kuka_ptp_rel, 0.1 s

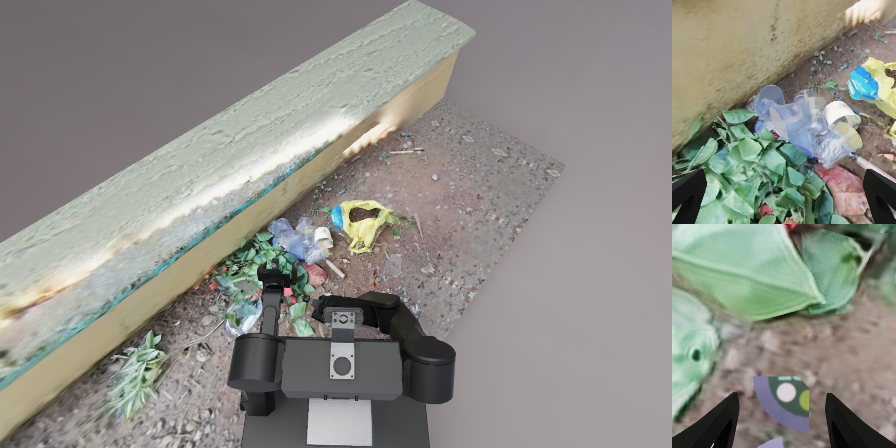R joints -38 -4 103 -36 -50 8 23, 354 93 34, 13 37 -92, 94 -33 0, 54. L joints -5 -6 1 105 4 0 -33, 439 238 325, 92 1 -38, 0 -100 -4, 99. Camera -165 29 1596, 53 0 -85, 3 -100 2

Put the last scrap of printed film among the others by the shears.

R: PTP_REL {A1 0.01, A2 0.09, A3 -0.07, A4 -0.49, A5 0.05, A6 -0.18, A7 0.20}
R: GRIP(55.9)
